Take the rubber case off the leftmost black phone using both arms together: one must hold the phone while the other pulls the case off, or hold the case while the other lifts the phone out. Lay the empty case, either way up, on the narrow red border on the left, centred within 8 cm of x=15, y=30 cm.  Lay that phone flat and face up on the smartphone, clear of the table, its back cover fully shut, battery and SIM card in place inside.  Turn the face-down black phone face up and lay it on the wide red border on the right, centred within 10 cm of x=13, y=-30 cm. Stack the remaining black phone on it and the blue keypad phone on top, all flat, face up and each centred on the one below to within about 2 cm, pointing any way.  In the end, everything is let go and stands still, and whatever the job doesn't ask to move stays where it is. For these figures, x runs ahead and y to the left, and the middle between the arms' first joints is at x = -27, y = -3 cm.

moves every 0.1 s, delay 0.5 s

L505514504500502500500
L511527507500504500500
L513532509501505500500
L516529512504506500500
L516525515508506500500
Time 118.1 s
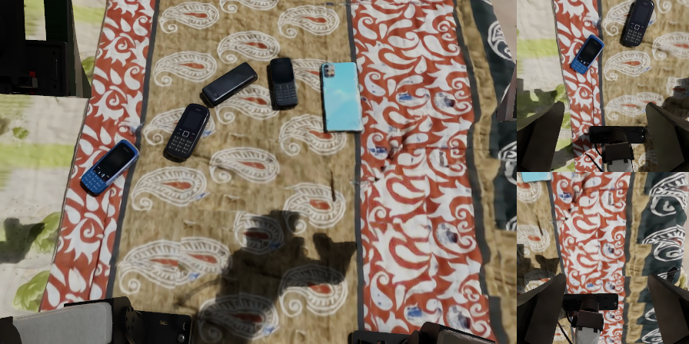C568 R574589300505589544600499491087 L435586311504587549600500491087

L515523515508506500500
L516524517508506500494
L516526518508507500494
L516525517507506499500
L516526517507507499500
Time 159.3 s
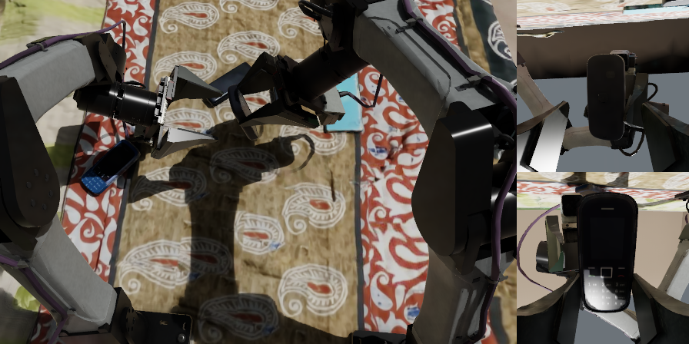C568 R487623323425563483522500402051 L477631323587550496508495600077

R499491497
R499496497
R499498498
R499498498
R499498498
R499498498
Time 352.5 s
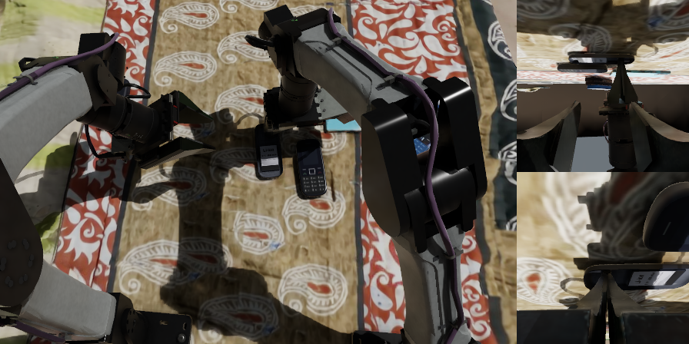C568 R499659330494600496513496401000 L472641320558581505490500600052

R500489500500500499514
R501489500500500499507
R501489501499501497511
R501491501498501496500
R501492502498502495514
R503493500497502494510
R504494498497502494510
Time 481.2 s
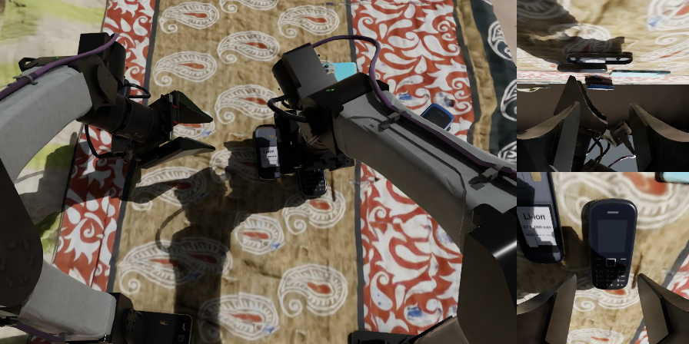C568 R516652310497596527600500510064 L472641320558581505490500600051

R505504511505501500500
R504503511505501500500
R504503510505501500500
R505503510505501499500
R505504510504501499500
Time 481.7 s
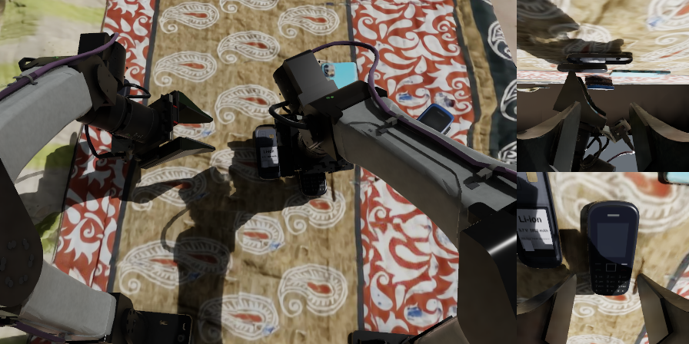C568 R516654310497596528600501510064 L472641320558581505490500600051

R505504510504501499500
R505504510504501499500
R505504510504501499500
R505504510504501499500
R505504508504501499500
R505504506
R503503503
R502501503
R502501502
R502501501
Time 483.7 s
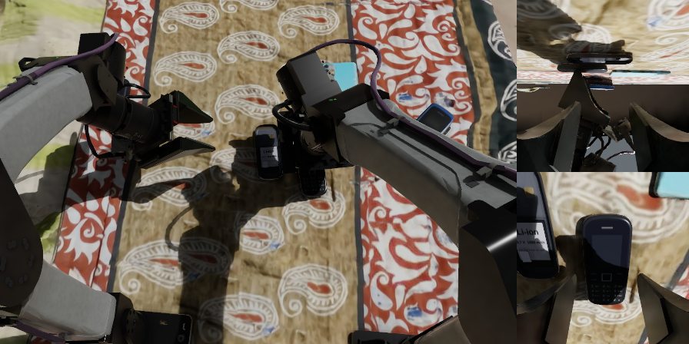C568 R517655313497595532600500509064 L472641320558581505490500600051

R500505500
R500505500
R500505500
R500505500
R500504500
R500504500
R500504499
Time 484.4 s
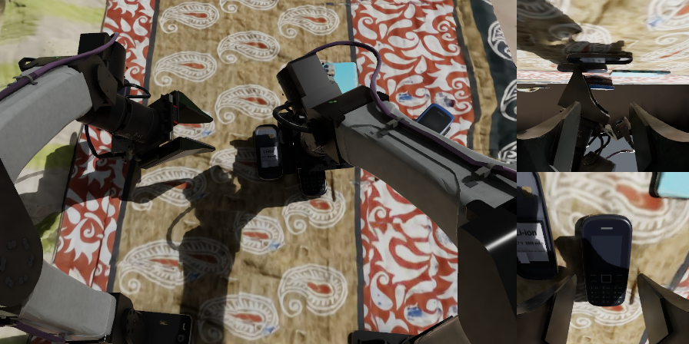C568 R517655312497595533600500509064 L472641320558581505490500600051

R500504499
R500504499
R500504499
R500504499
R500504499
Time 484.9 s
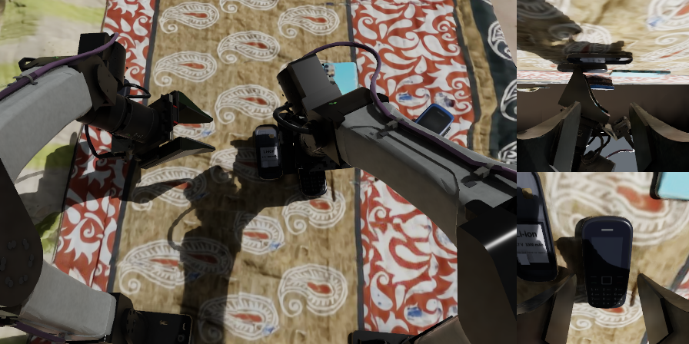C568 R517656313497594533600500509064 L472641320558581505490500600051

R500504499
R500503499
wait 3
R500500500500500500460
R500500500500500500460
R500500500500500500460
R500500500500500500460
R500500500500500500460
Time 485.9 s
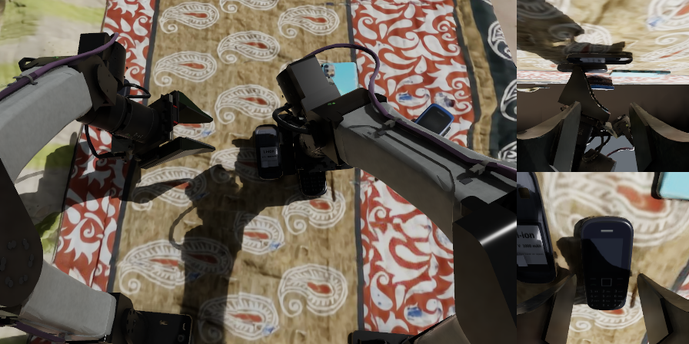C568 R517657312497595532600500509064 L472641320558581505490500600051

R500500500500500500460
R500498500
R500496500
R500491500
R500486500
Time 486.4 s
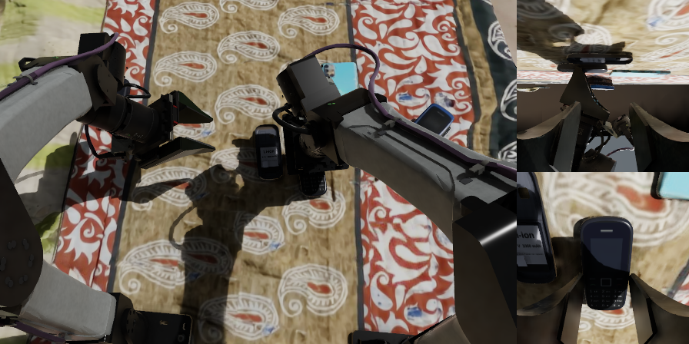C568 R517657312497595532600500509047 L472641320558581505490500600051

R500481500
R499477501
R498473502
R497471503
R493472504
R489474505
R483477507
R479483507
R475489506
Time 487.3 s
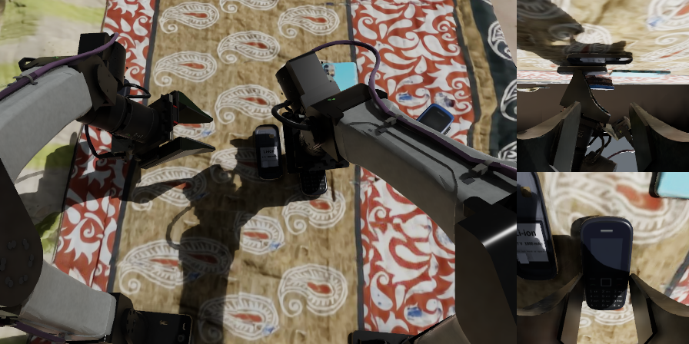C568 R517655313498595531600499509047 L472641320558581505490500600051

R475493505
R475493505
R475491507
R475491507
R477491506
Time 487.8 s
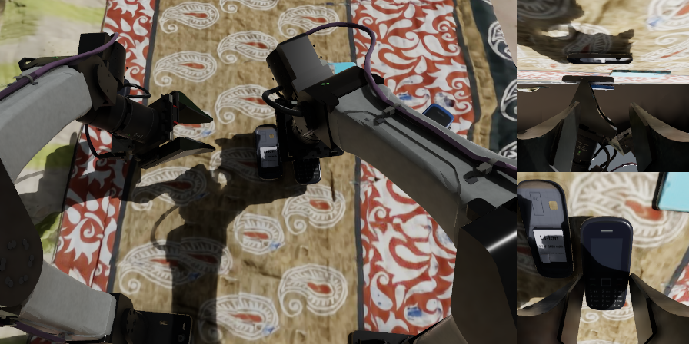C568 R513650316497594534599500510047 L472641320558581505490500600051

R483492502
R485493501
R486494500
R488494500
R489495499
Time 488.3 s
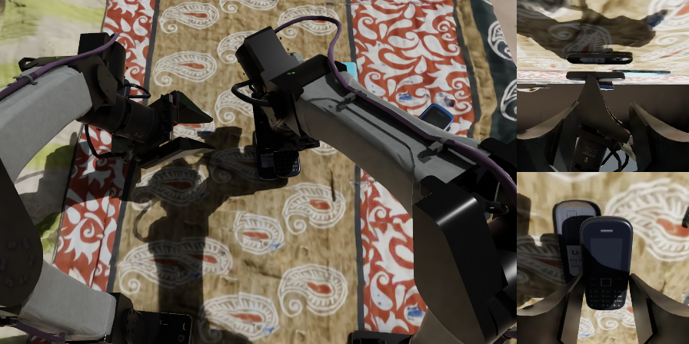C568 R504650320497594534599500510047 L472641320558581505490500600051

R491496499
R491498499
R491500499
R491499500
R492498499
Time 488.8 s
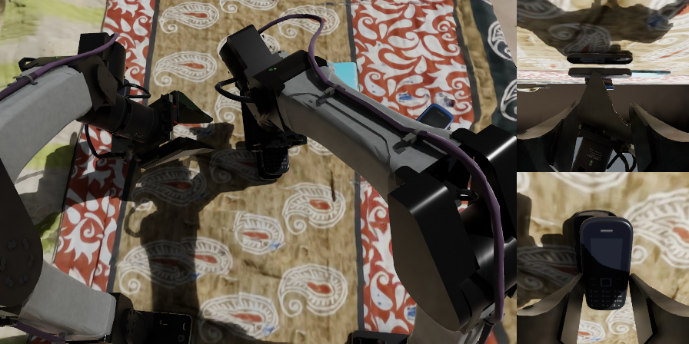C568 R500651321497594533600500510047 L472641320558581505490500600051

R493497500
R493496500
R493495500
R493495500
R493495500
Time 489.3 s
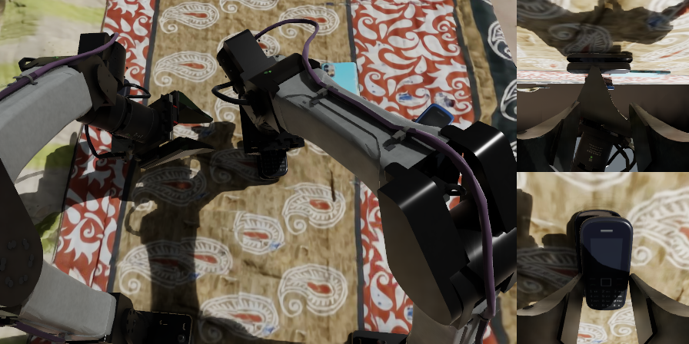C568 R500653321498595532600499510047 L472641320558581505490500600051

R493495500
R493495500
R493495500
R495496501
R498496502
R499497502
R499497502
R499497502
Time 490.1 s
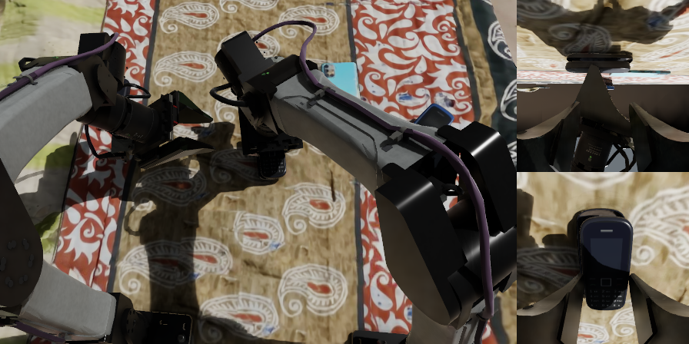C568 R499654320498595532600499509047 L472641320558581505490500600051

R500497501
R500497501
R500498501
R500498500
R500498500
R500498500
R500498500
R500498500
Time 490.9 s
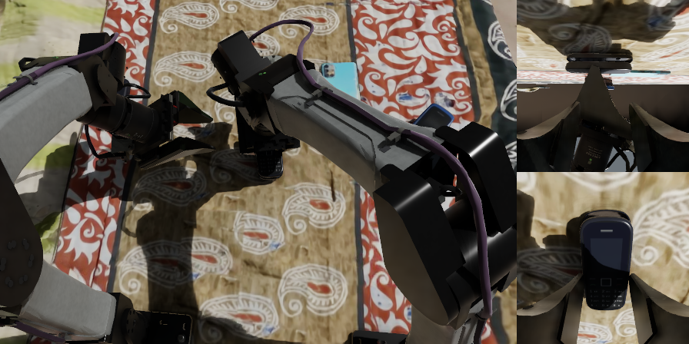C568 R498653321498595532600499509047 L472641320558581505490500600051

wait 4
R501500500
R501501500
R501502500
R501504500
R501504500
R502505499
R502505499
R502505499
R502505498
R502505498
R502505499
R502504499
R502505498
R502505498
R502504499
R502504499
R502504499
R502505498
R502504499
R502504499
R502505498
R502504498
R502504499
R502504499
R502504499
R502504499
R502504499
R502504499
R502505499
R501505499
R501504500
R500503501
R500502501
R500502501
hold
hold
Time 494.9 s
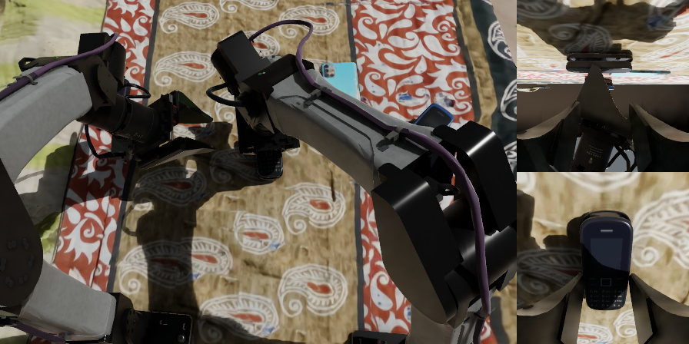C568 R498653321498595532600499509047 L472641320558581505490500600051

hold
hold
hold
hold
hold
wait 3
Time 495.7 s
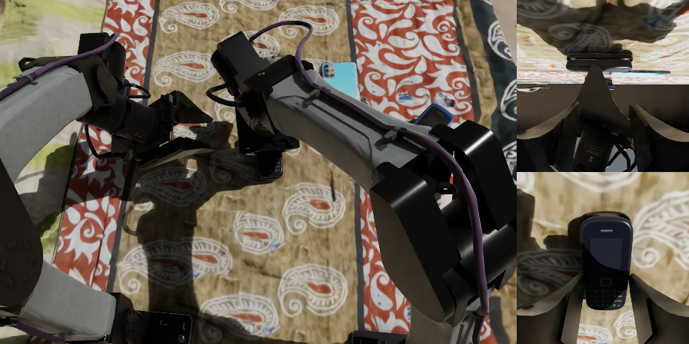C568 R497654321498595532600499509047 L472641320558581505490500600051

hold
hold
R501501500
hold
hold
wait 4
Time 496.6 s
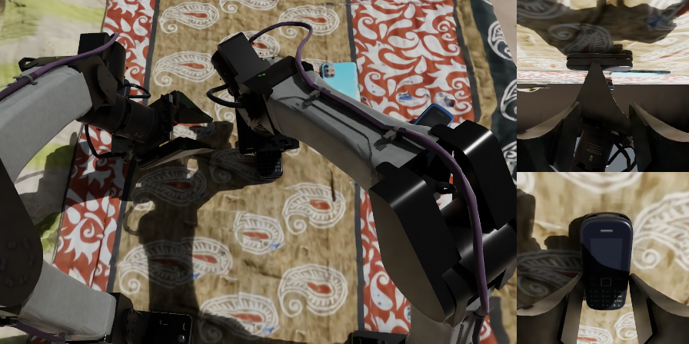C568 R497654321498595532600499509047 L472641320558581505490500600051

hold
hold
hold
hold
hold
hold
R500500501
hold
hold
hold
hold
hold
hold
hold
hold
hold
hold
hold
hold
hold
hold
hold
hold
hold
hold
hold
hold
R500499501
hold
hold
hold
hold
hold
hold
hold
hold
hold
hold
hold
hold
R501500500
hold
R500501500
R500501499
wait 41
R501500498
R501500498
R501499498
R501500498
hold
hold
hold
hold
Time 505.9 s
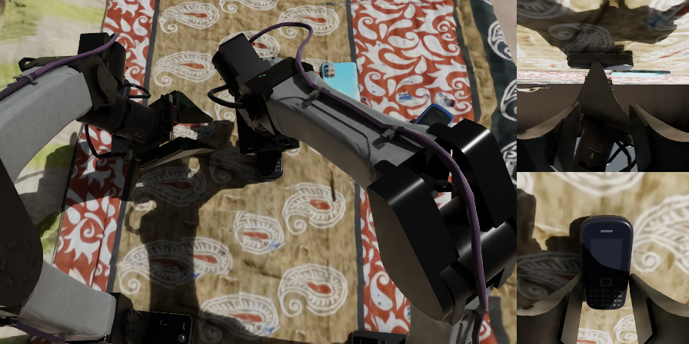C568 R498655321498594533600499509047 L472641320558581505490500600051

hold
hold
hold
hold
R500499500
hold
hold
hold
hold
hold
hold
hold
hold
hold
hold
hold
hold
R500499499
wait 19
R498498504
R498498504
R497498504
R497498504
R497498504
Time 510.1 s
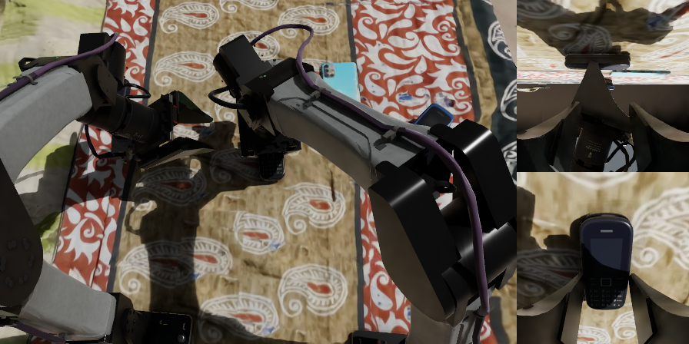C568 R498655320499595531600499509047 L472641320558581505490500600051

R498498504
R498498504
R498498504
R497498504
R497498504
R497498504
R498498504
R498498504
R498498504
R498498503
R498498503
R498498503
R498499502
R498499502
R499499502
R499499503
R499499502
R498499502
R498499502
R499499502
R499499503
R499499502
R499500502
R499501502
R499502502
R499502501
R499503501
R499503502
R499503502
R499503502
R499503501
R499503502
R499503502
R499503502
R499503501
R499503501
R500503502
R500503502
R499502502
R499503501
R499502501
R499502501
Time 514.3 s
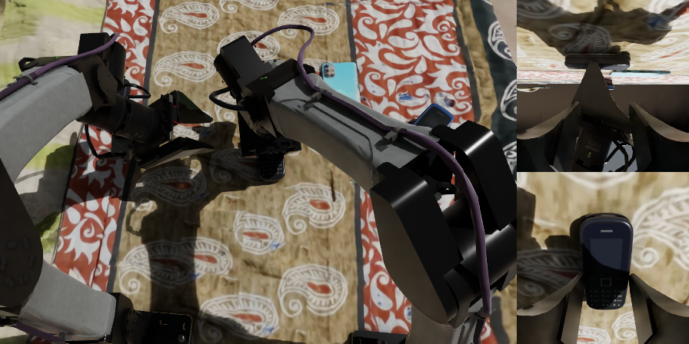C568 R498655320498595532600499509047 L472641320558581505490500600051

R499503501
R499503502
R500503502
R499502502
R499502501
R499502501
R499503501501500500514
R499503501501501500514
R499503502501501499513
R499501503
R499500504
R499500504
R499500504
R499500504
R499500504
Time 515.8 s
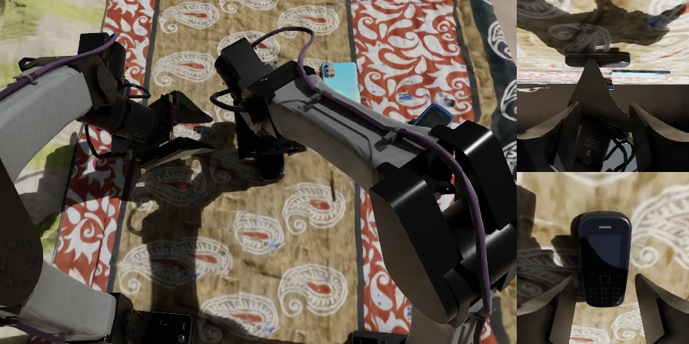C568 R499656320498595531600499509060 L472641320558581505490500600051

R499500504
R499500504
R499500504
R499500504
R498500503
R498500502
R498500501
R498500501
R498500501
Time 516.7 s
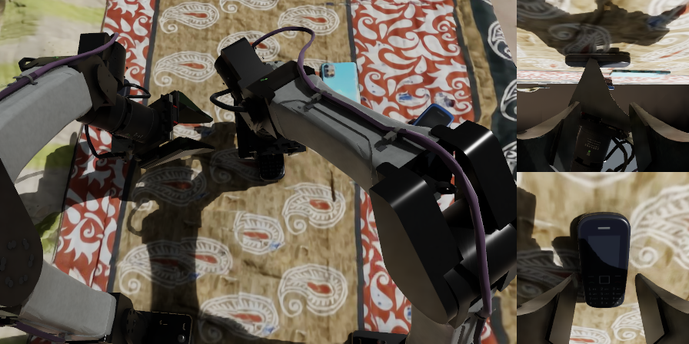C568 R499656320499595532600498508060 L472641320558581505490500600051

R498500501
R498500501
R498500501
R498500501
R498500501
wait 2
R500502500
R500502500
R500502500
R500503500
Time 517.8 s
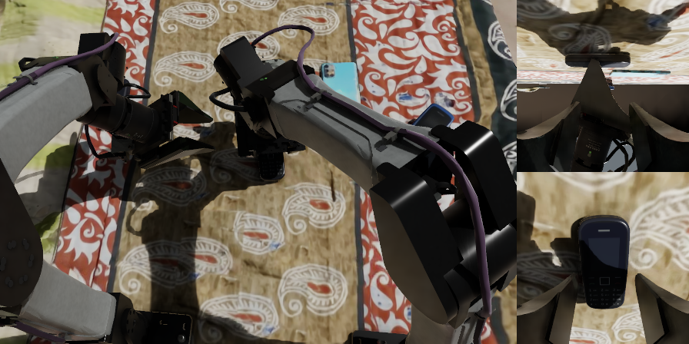C568 R499655321499594533600498508060 L472641320558581505490500600051

R500505500
R500507500499499500500
R500508500
R501508499
R501508498499498500500
R502507497
R503507496
R504507495
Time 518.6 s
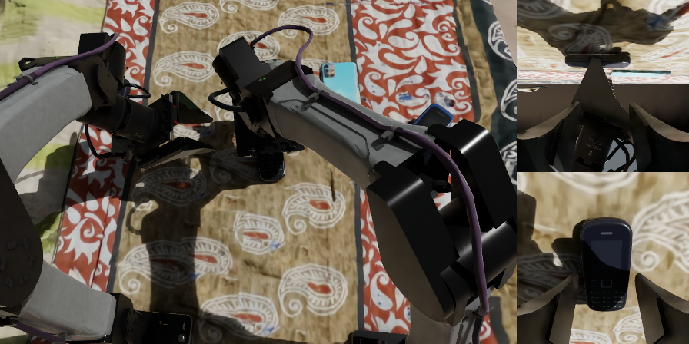C568 R498656321499594533600498508060 L472641320558581505490500600051

R504507494
R504507494498498499500
R504507494
R502505496
R501502498
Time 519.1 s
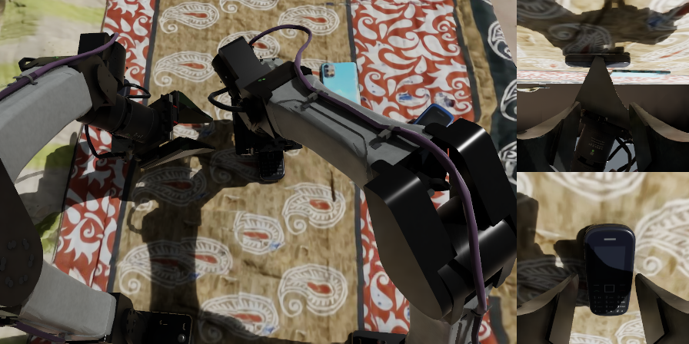C568 R497656322498594535600499508060 L472641320558581505490500600051

R501501498
R501502498
R501502498
R501502498
R501502497
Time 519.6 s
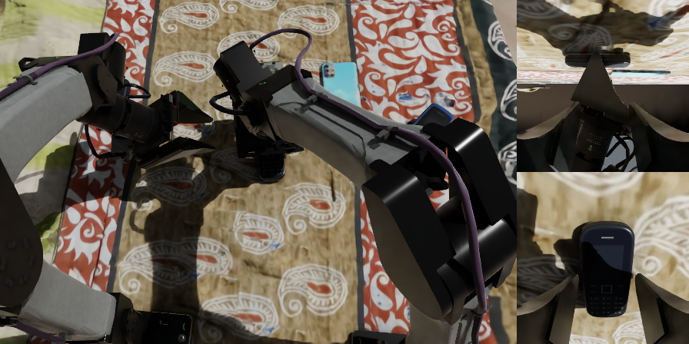C568 R498658321498594534600498509060 L472641320558581505490500600051

R501502497
R501502497
R501501498
R501501498
R501501498
R501501498
R501501498
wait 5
R500499499499500500495
R500499499499500500495
R500499499500500500492
R500499500500501500492
R500499500500501500492
R501499500500501500492
R501499500500501500492
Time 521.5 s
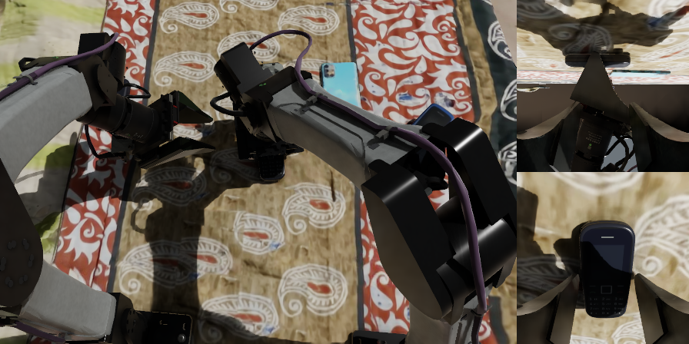C568 R498658321498594533600499510057 L472641320558581505490500600051

R501499500500501500495
R501499500500501500495
R500499500500500500506
hold
hold
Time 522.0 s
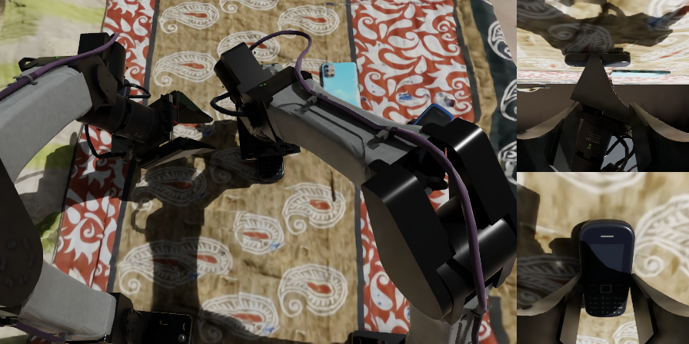C568 R498658321498594533599499510048 L472641320558581505490500600051

hold
R500498500500501500490
R501498500
R501496500
R500495500
R500495500
R500495500
R500495500
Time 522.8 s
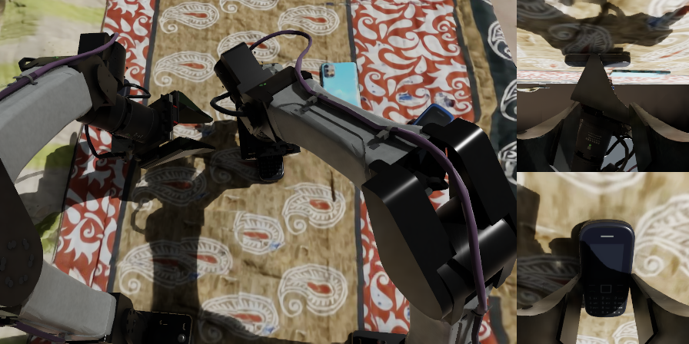C568 R498658321498594533599499510048 L472641320558581505490500600051

R500495500
R500495500
R501495500
R500495500
R499495501
R499495501
R500495501
R500495501
R499495501
R499495501
R500495501
R500495501
R500495501
R499495501
R499495501
R499495501
R500495501
R500495501
R499494501
R499493501
R499492501
R499492501
R499492502
R499492503
R499493503
R498492503
R498493503
R498492503
R498493503
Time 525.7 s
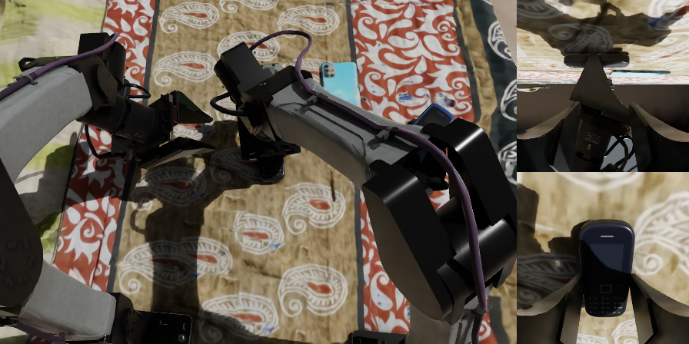C568 R498658320498595532599499510048 L472641320558581505490500600051

R498493503
R498492503
R498493503
R498493503
R498493503
R498492503
R498492503
R498493503
R498494503
R498494503
R498494503
R498494503
R498494503
R499494503
R499495502
R500496501
R500497500
R500497501
R500497500
R500497500
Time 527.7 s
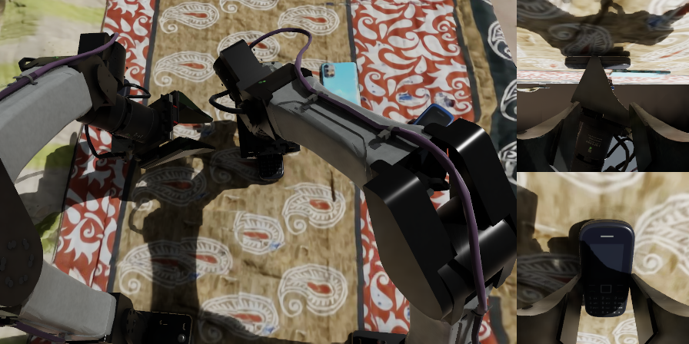C568 R498657321498595533600499510048 L472641320558581505490500600051

R500497500
R500497501
R500497501
R500497501
R500497500
R500494500
R500491500
R500481501
R499472502
R504467505
R509466506
R521475512500501500490
R531483518
R538491522499501499490
R539495524
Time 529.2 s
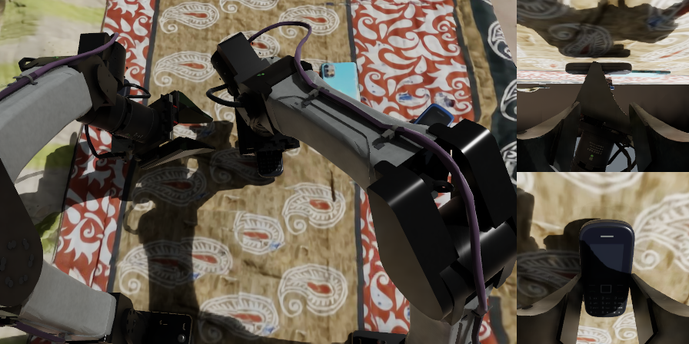C568 R497653321498595533600499510048 L472641320558581505490500600051

R527498518
R525502519499497499490
R527506520498497499490
R523509517497497499490
R528513520496498498490
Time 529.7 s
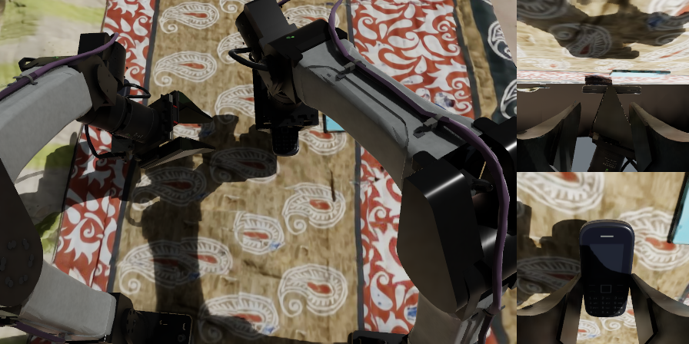C568 R507645329499594534600500504048 L472641320558581505490500600051

R530516521496498498490
R524515518496497498490
R526515518496498498490
R524515517496497499490
R520516514496497499490
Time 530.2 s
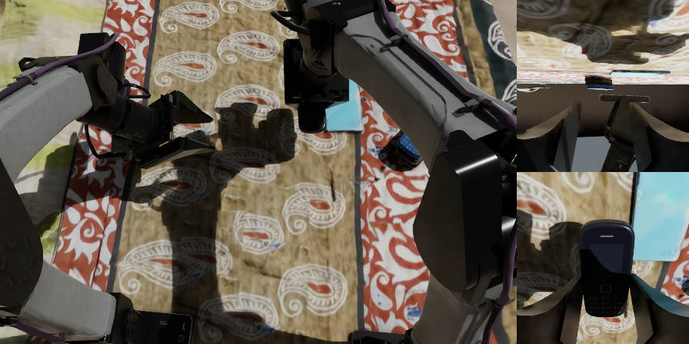C568 R518641338499593536600501501048 L472641320558581505490500600051

R519520512496497499490
R515521510496497499490
R510521508496497499490
R507523505497497499490
R505524503497497499490
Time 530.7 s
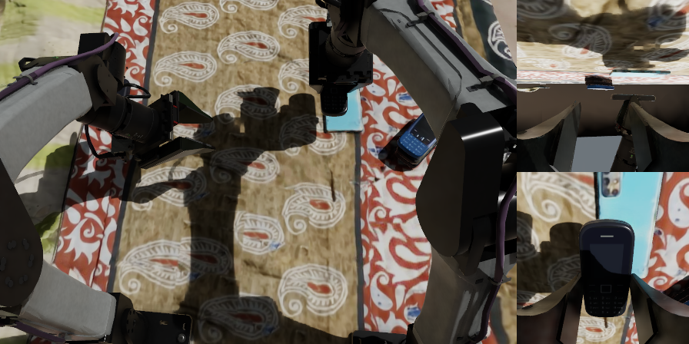C568 R529642346501593536600500499048 L472641320558581505490500600051

R504525502497497499490
R503527502497497500490
R503530502497498500490
R502531502498498500490
R502531502498498500490
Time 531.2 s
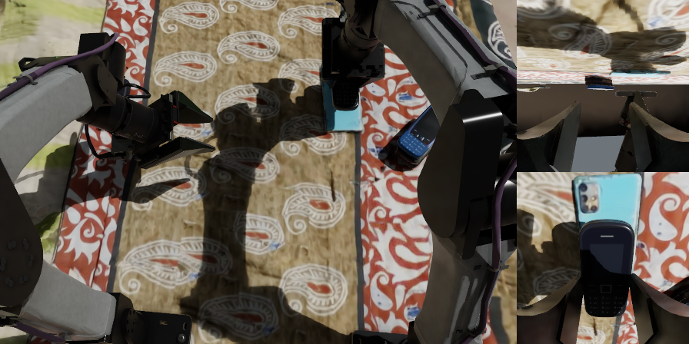C568 R534644349501594534600499498048 L472641320558581505490500600051

R501530502498498500490
R501526503
R501524503
R502524502498498499490
R502524501498498499490
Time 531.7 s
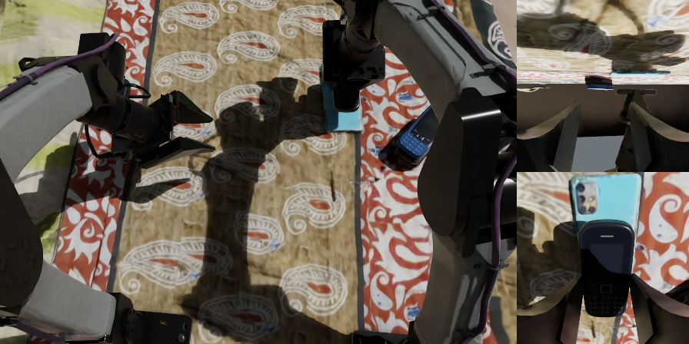C568 R534646349501594534600499499048 L472641320558581505490500600051

R502524501498498499490
R502523501498498499490
R502523501498498499490
R502522501498498499490
R502523501498498499490
R502523501497498499490
